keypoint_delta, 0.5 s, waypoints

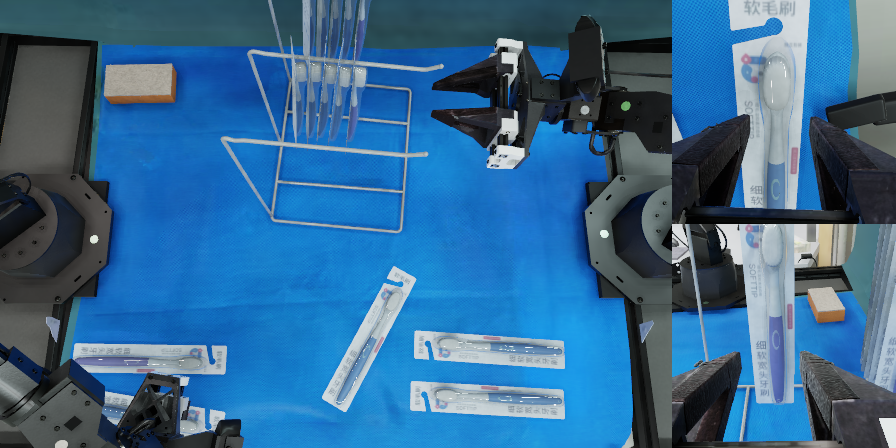R 136 553 291, -100 2 9, 9 2 100, 33. L -217 733 -111, 1 100 -2, -16 -2 -99, 33. Camera 768, 1 97 24, 100 -1 0

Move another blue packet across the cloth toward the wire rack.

R500500500500499495500499504 L498522502498501513495499499
